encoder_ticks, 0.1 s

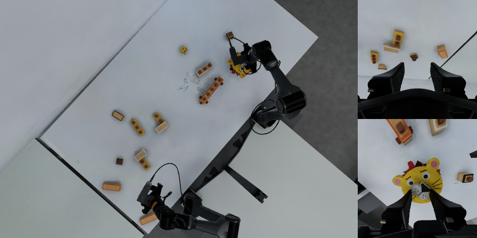R joints -28 87 -65 2 69 -86, 260 -420 99, 2 -2 -100, 86 -51 3, 43. L joints 30 48 -41 -16 53 27, 212 369 167, 55 11 -83, -19 98 0, 50. Camera 284 52 1340, 3 -3 -100, -75 -66 0
1728,3039,1308,2074,2833,1071,43,2393,2596,1586,1867,2653,2350,50

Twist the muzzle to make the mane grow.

1727,3046,1299,2072,2850,941,0,2393,2596,1586,1867,2653,2350,50
